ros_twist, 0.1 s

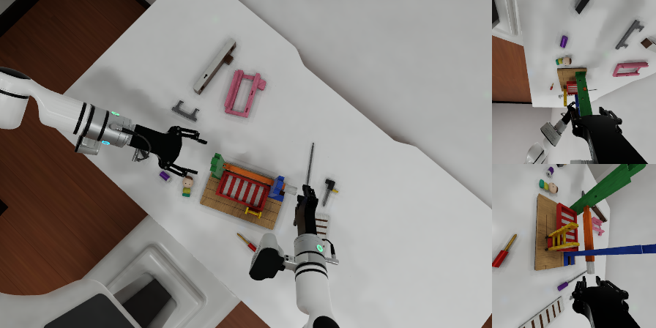R 429 -95 90, 57 42 -71, 66 28 70, 30. L 322 132 175, 40 -74 -54, 90 44 6, 61. Camera 319 -14 843, 9 9 -99, 68 -73 0

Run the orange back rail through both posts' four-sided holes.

right_twist: {linear: {x: 0.000, y: 0.000, z: 0.000}, angular: {x: 0.00, y: 0.00, z: 0.00}}
right_gripper: {position: 0.030}
left_twist: {linear: {x: -0.012, y: 0.001, z: -0.083}, angular: {x: -0.14, y: 0.17, z: 0.05}}
left_gripper: {position: 0.061}
